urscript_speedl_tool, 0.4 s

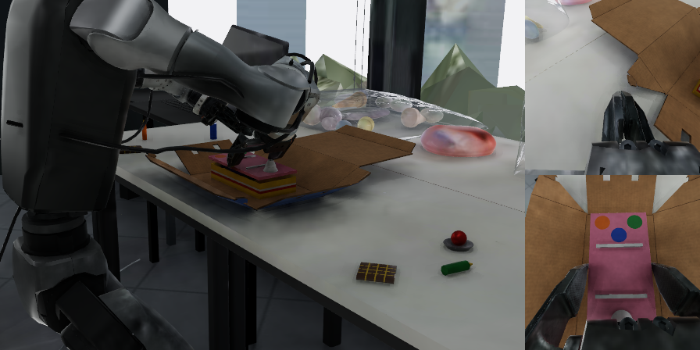R -17 280 1082, -40 73 56, 82 1 57, 74. L -29 279 1295, 81 56 -17, -21 0 -98, 0. Camera 326, 0 27 96, 100 0 0

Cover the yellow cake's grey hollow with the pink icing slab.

speedl(in_tool([-0.011, 0.001, 0.011, 0.00, 0.00, 0.00]), a=5) # right
rq_move(68) # right
speedl(in_tool([0.000, 0.000, 0.000, 0.00, 0.00, 0.00]), a=5) # left
rq_move(255) # left
